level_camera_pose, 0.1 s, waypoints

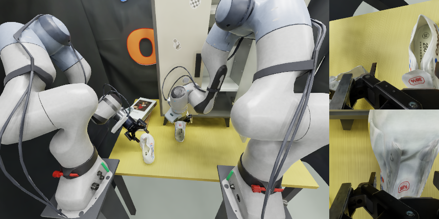R 72 682 736, 8 93 36, 99 -4 -10, 88. L -161 695 637, 68 62 -38, -71 68 -16, 88. Camera 815, -3 60 80, 100 5 0
R518670434508593536599496490088 L460674409568562462429568484088

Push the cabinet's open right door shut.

R518671434508593536599496490088 L460674409568562462429569484088
